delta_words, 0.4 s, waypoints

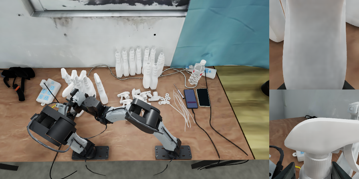R -346 700 405, -87 2 48, 48 -4 87, 42. L -371 836 382, 35 52 78, 92 -2 -40, 37. Camera 899, 1 84 55, 100 -1 0

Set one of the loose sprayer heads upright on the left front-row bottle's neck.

R right 58 up 25 near 20 cw 1 tipleft 1 open 1 L right 1 near 1 tipaway 0 open 13
